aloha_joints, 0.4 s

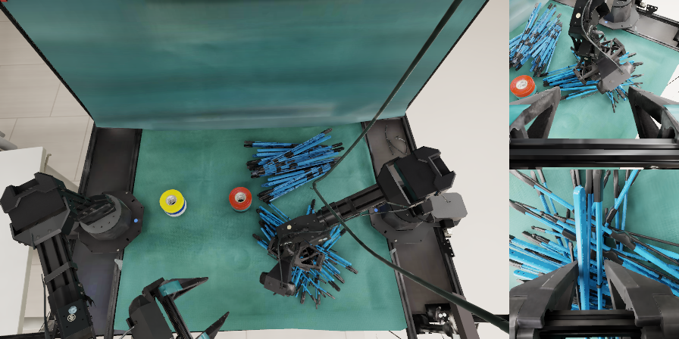R joints 17 21 7 15 76 -53, -158 -123 81, -17 -30 -94, 41 85 -34, 20. L joints -60 12 -16 64 94 -88, -259 96 365, 49 -76 -43, -84 -54 1, 70. Camera -287 19 980, 43 -2 -90, -4 -100 0
[-1.050, 0.207, -0.281, 1.125, 1.636, -1.534, 0.99, 0.290, 0.362, 0.128, 0.258, 1.322, -0.926, 0.29]

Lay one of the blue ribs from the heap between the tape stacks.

[-1.050, 0.207, -0.281, 1.125, 1.636, -1.534, 1.00, 0.292, 0.320, 0.058, 0.248, 1.447, -0.890, 0.00]
